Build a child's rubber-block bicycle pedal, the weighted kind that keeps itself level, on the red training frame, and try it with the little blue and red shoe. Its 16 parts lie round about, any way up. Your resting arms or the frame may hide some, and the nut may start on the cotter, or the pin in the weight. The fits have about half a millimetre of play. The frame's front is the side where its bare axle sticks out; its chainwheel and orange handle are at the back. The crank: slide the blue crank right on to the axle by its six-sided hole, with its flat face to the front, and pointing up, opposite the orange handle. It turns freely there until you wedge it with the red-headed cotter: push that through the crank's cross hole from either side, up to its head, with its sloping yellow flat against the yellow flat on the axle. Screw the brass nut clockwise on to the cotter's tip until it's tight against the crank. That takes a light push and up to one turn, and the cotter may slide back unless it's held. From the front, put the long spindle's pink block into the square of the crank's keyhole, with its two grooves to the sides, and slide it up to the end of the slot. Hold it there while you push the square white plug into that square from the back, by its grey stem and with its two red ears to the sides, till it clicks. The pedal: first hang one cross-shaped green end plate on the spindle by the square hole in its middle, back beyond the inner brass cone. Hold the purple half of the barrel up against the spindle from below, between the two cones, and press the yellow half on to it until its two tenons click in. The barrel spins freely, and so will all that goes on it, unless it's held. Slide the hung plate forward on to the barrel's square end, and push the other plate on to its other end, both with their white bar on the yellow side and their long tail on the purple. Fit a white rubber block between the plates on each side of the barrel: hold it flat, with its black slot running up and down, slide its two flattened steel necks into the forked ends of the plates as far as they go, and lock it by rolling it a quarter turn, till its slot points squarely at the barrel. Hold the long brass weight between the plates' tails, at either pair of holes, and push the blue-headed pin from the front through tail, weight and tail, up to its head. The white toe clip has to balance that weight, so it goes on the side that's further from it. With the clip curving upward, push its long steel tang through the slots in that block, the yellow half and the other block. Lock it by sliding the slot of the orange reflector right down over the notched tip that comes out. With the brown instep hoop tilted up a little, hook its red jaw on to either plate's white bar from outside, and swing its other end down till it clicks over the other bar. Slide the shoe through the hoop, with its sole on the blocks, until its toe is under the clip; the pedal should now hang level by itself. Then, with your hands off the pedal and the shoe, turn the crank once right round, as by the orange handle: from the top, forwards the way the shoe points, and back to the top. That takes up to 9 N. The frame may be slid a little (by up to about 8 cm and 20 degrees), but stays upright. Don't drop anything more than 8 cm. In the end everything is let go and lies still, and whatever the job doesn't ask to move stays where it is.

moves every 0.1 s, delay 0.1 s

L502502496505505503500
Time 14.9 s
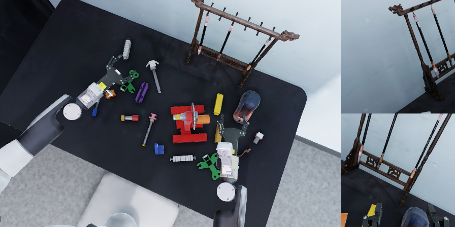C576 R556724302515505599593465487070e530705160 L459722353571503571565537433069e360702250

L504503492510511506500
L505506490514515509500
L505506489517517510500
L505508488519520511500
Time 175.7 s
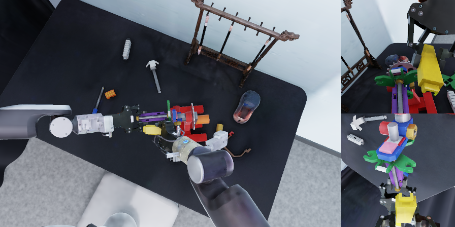C576 R490692284455578544497547412026e554623186 L478710297589542519509525404028e347650278

hold
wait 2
R496503506496498499490
R492506512492496498490
R488509519489494498490
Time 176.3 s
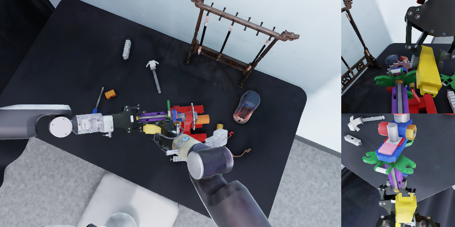C576 R489693286455580540498544410026e552622189 L478710297589542519509525404028e347650278

R488511520488494498490e472491544
R490508516492496498490e476491533
R494508512495497497490
R495508510495497498490
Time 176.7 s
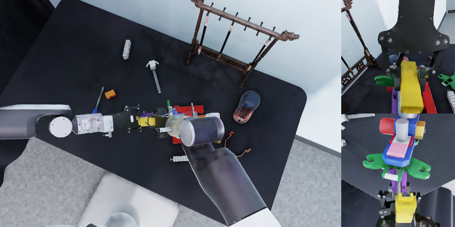C576 R485696292454585525506531405026e544619203 L478710297589542519509525404028e347650278

R495510508495497499490
R497507505497499500490
R499507503
R499507502e495498505
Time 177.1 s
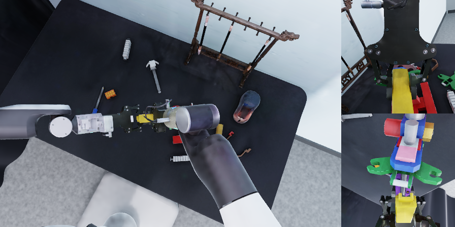C576 R484699295455587520509526404026e540620209 L478710297589542519509525404028e347650278

R499508502e494498505
R501505502
R501505502
R500507502
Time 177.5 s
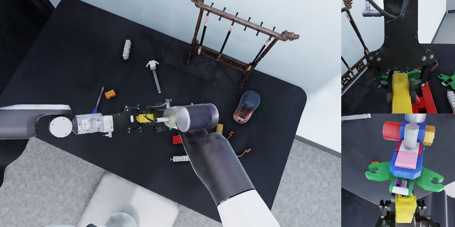C576 R484701296455587520508526404026e538620210 L478710297589542519509525404028e347650278

R500507501
R500504501
hold
hold
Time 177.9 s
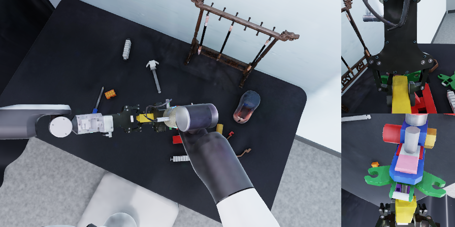C576 R484702296455587520508526404026e538621211 L478710297589542519509525404028e347650278

hold
R500504501
R501506501
R501506501
R501505501
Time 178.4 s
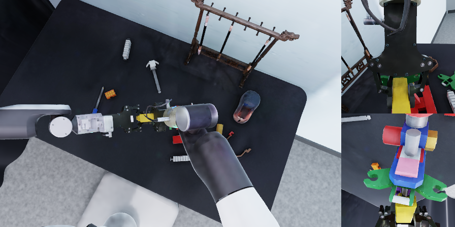C576 R484704296455587520508526404026e538621211 L478710297589542519509525404028e347650278

R500504501
R500504501
R500503501
hold
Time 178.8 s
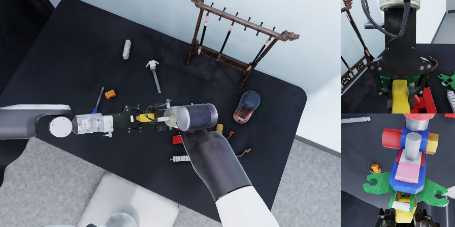C576 R484705297455587520508526404026e538622212 L478710297589542519509525404028e347650278

hold
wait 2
R500501500499499500490
R500502500
R500503500
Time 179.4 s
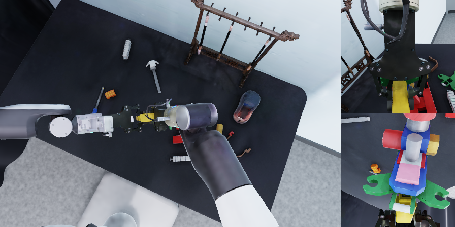C576 R484706297454587519509526404026e538623212 L478710297589542519509525404028e347650278

R500503500
R500502500
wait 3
R500501500500500500515
R500501500500500500515
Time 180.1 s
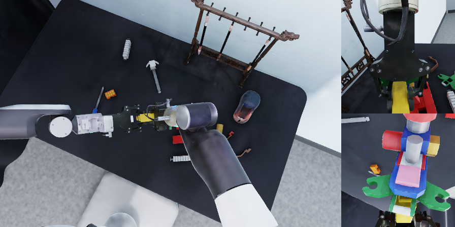C576 R484706297454587519509525404026e538623213 L478710297589542519509525404028e347650278

R500501500500500500513
hold
hold
hold
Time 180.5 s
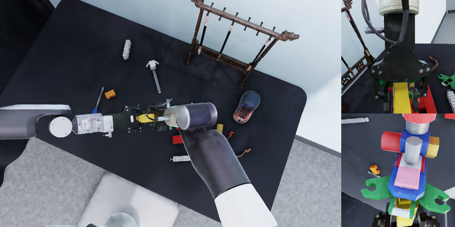C576 R484707297454587518509525404039e538623213 L478710297589542519509525404028e347650278

hold
R503492499
R507486497
R509481496
R508482496
R504488498 L500500500496500500490
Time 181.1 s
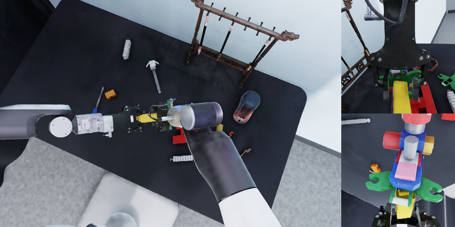C576 R487702296455587518509525404039e539621211 L478710297589542519509525404028e347650278

R501495499 L500500500491501500490
L500500501488501500490
L500500502487501499490
L499501502488501499490
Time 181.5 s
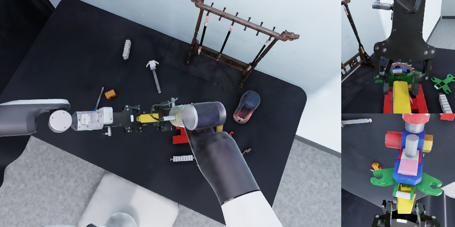C576 R488700296455587519509525404039e539620210 L478709297589544512508511401028e347650278

L500501501489500499490
R498495495497504505519 L500501501494500500490
R497489491495509511519
R498486488493513515513
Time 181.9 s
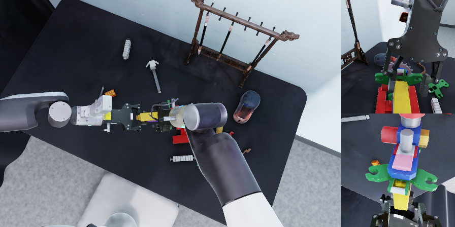C576 R487698294451585518504523403050e541620208 L478709297590544506507499400028e347650278

R498486486491515517500e516504481
R499485484490517520500e518506477
R500485484489519521500
R502487483489520521500
